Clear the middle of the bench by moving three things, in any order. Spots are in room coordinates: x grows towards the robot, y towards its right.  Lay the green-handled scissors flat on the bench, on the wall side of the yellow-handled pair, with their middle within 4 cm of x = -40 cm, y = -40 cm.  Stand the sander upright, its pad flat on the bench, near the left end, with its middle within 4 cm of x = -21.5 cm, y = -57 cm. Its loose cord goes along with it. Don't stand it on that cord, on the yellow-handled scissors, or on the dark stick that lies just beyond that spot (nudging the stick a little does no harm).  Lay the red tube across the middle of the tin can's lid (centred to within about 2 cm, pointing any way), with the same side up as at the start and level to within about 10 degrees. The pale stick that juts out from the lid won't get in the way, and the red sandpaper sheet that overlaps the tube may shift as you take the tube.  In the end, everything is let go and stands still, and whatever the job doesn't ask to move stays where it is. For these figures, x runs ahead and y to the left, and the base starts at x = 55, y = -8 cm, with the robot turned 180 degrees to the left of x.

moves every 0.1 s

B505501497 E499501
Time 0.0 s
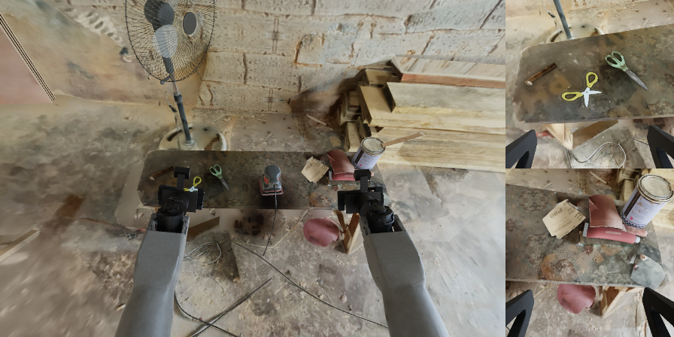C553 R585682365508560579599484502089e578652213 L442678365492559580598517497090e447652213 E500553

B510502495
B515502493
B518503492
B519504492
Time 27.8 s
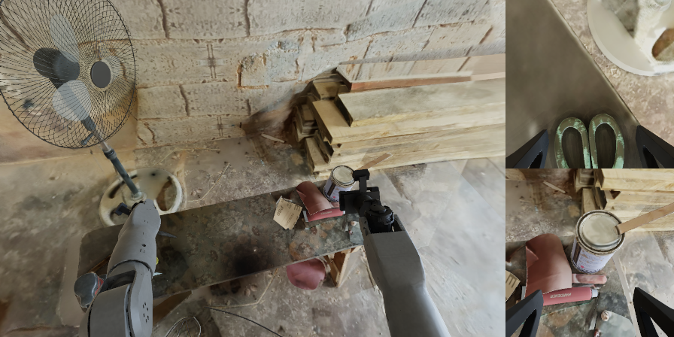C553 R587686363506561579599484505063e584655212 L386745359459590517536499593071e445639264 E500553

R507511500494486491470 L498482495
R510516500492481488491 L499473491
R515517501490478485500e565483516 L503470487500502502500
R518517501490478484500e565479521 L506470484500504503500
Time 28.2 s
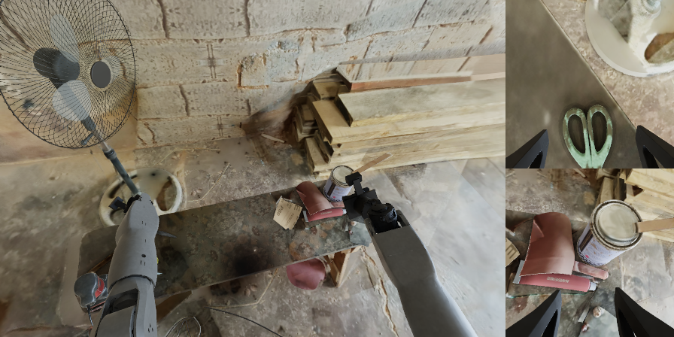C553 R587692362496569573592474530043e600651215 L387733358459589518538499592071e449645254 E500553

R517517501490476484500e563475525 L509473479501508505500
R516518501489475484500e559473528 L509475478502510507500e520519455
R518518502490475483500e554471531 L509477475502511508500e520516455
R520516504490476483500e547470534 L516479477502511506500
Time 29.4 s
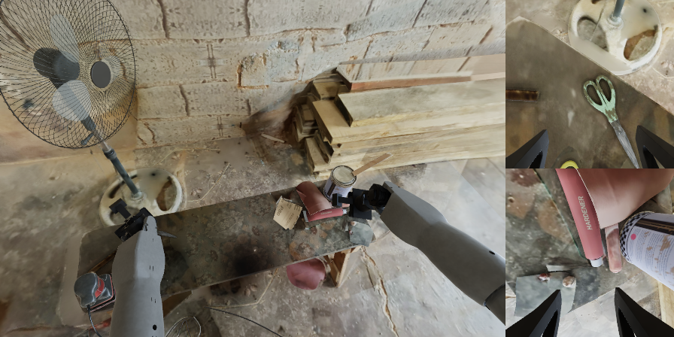C553 R595716363489595531511470595043e628629248 L397711344453579540565500576071e457655220 E500553

R503531517498487499500 L498499497
R494539514497485500500 L497500497
R490531514498489501500 L497500497
R491520513499492501500 L498500498
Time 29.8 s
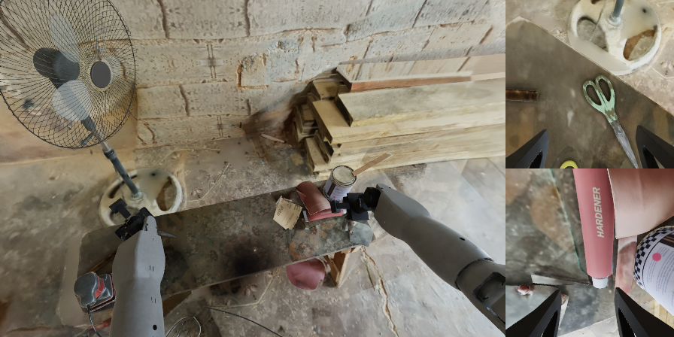C553 R594731366485596524494475597043e620630257 L397711344453579540565500576071e457655220 E500553

R494508511500495500500 L498500498
R498502508 L498500498
R501501503 L498500498
L498500498
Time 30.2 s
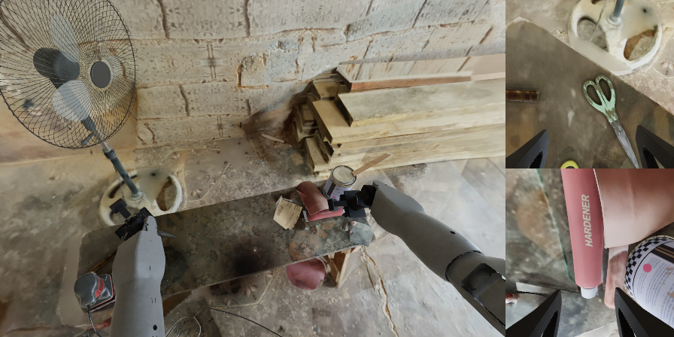C553 R594732369484596524492474596043e616630260 L397711344453579540565500576071e457655220 E500553

L499500498
hold
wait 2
R499502501500499500500
R499505501
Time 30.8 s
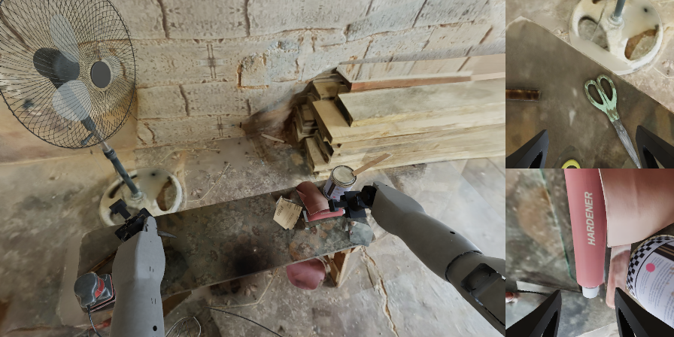C553 R594733369484596524491474596043e616630261 L397711343453579540565500576071e457655220 E500553

R496512503499498501500
R491517506500496501500
R489517507
R489514507
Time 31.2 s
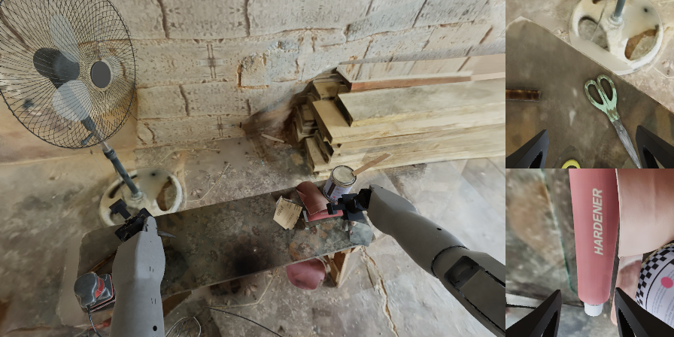C553 R593740370483596523488475596043e609631264 L397711343453579540565501576071e457655220 E500553

R492513506
R495512506
R496508504
R495504503
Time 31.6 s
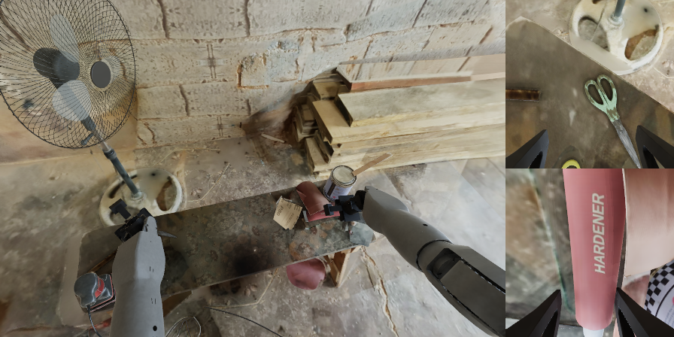C553 R592744371483596523488475596043e603631268 L397711343453579540565501576071e457655220 E500553

R497501502500500500494
R497499502500500500494
R498499501500500500488
R498500501500500500488
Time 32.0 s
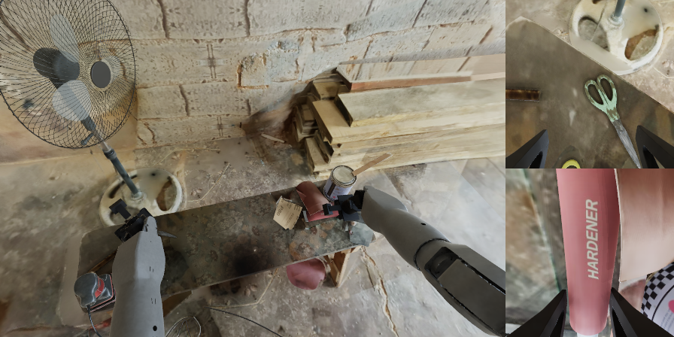C553 R592744372483596524488474596034e602631269 L397711343453579540565501576071e457655220 E500553

R499500501500500500488
R499499501500500500494
R498499500500500500494
R499500500500500500494
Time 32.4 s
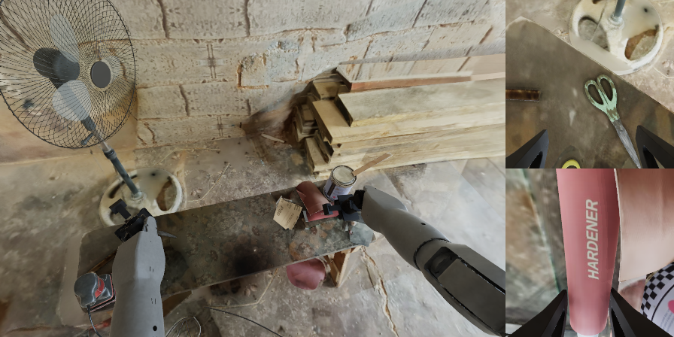C553 R591744372483596523488474596033e602631269 L397711343453579540565501576071e457655220 E500553

R499500500500500500504
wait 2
R501498498
R501496495
R501490487
